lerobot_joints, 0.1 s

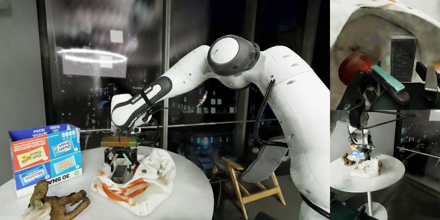R joints -12 36 29 -97 -20 127 62, 651 158 54, -3 2 -100, 61 79 0, 76. Camera 7 468 429, 75 -65 -13, -66 -75 2
{"j1.pos": -11.5, "j2.pos": 35.7, "j3.pos": 28.7, "j4.pos": -97.2, "j5.pos": -19.6, "j6.pos": 127.3, "j7.pos": 61.8, "grip.pos": 87}

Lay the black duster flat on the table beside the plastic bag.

{"j1.pos": -9.5, "j2.pos": 38.2, "j3.pos": 27.1, "j4.pos": -95.9, "j5.pos": -21.9, "j6.pos": 129.3, "j7.pos": 63.1, "grip.pos": 41}
